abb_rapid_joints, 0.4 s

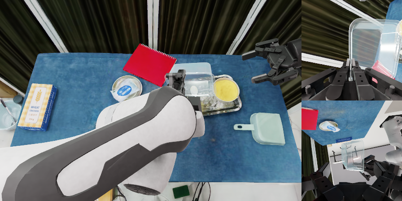R joints -27 15 8 -105 50 79 17, 521 -219 352, -20 89 -41, -97 -12 20, 85. L joints -55 -22 22 -150 134 148 -114, 474 -22 354, 93 -22 -31, -36 -30 -88, 3. Camera 181 35 842, 39 4 -92, 10 -100 0
T_ROB_R: MoveAbsJ [-27.5,15.3,8.1,-105.3,50.4,78.6,16.8], vmax, fine, tool0;
T_ROB_R: g_MoveTo 84.7;
T_ROB_L: MoveAbsJ [-55.3,-22.0,22.3,-149.8,133.8,148.0,-114.1], vmax, fine, tool0;
T_ROB_L: g_MoveTo 2.8;

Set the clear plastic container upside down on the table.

T_ROB_R: MoveAbsJ [-24.8,10.1,10.6,-116.3,57.1,84.3,15.8], vmax, fine, tool0;
T_ROB_L: MoveAbsJ [-56.1,-21.6,23.1,-148.7,134.4,149.1,-116.8], vmax, fine, tool0;
T_ROB_L: g_MoveTo 0.0;
